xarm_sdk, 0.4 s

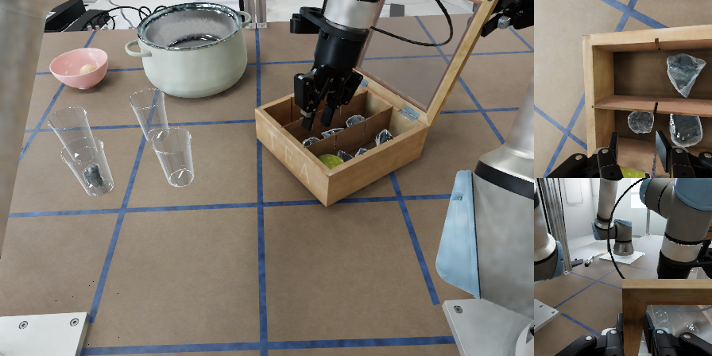R 463 -367 239, -50 82 -29, 86 52 0, 24. L 431 -110 85, -15 22 -96, 49 -83 -27, 44. Camera -146 -13 534, 70 0 -71, -3 -100 -3
right.set_servo_cartesian([462.7, -366.9, 239.3, -179.2, -73.1, 120.4])
right.set_gripper_position(231)
left.set_servo_cartesian([430.7, -109.6, 85.1, -164.3, 0.9, 30.9])
left.set_gripper_position(421)

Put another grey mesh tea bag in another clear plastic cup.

right.set_servo_cartesian([462.9, -367.0, 239.3, -179.2, -73.1, 120.4])
right.set_gripper_position(0)
left.set_servo_cartesian([430.5, -109.7, 80.1, -164.0, 0.8, 30.8])
left.set_gripper_position(419)
